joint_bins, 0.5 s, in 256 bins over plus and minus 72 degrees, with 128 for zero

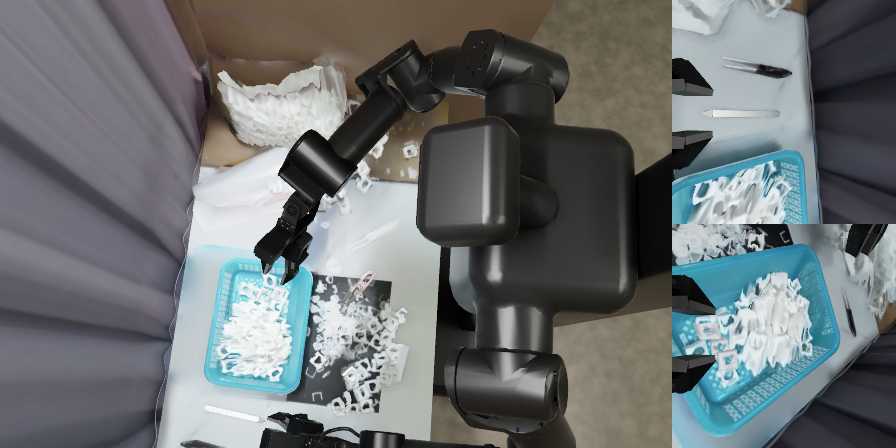R joints -24 -26 53 -110 -26 60 13, 382 45 117, 26 60 -76, 90 -44 -3, 37. L joints 31 23 17 -126 21 54 -9, 350 369 106, 68 -7 -73, -10 -99 0, 32. Camera 232 228 1366, 3 -24 -97, -99 -10 0

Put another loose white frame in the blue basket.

159 131 100 123 178 116 166 91 128 128 128 128 128 128 128 82
